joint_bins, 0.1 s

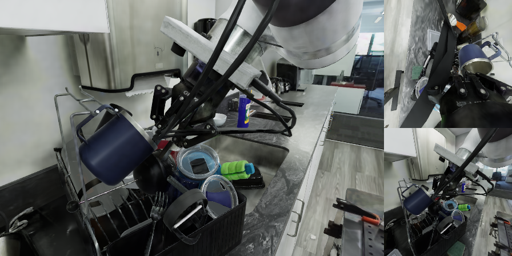R joints 23 -6 14 -142 52 170 68, 490 320 424, 40 45 -80, 88 3 47, 23. Camera 248 568 586, 54 -77 -35, -82 -58 0

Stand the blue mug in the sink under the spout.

128 128 128 128 129 128 127 0
